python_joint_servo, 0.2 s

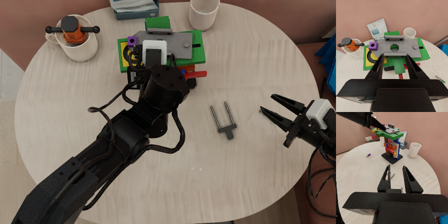R joints -2 103 -21 -66 48 -13, 359 -208 173, 65 73 -21, 75 -67 -1, 29. L joints -42 122 -92 1 31 -17, 468 28 205, 87 -10 -48, -11 -99 1, 54. Camera 159 26 910, 26 -1 -97, -6 -100 0
right.servo_j([-0.038, 1.804, -0.372, -1.157, 0.846, -0.234])
right.gripper.move(0.029)
left.servo_j([-0.738, 2.136, -1.614, 0.018, 0.544, -0.300])
left.gripper.move(0.054)

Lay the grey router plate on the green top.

left.servo_j([-0.735, 2.141, -1.625, 0.038, 0.535, -0.299])
left.gripper.move(0.013)
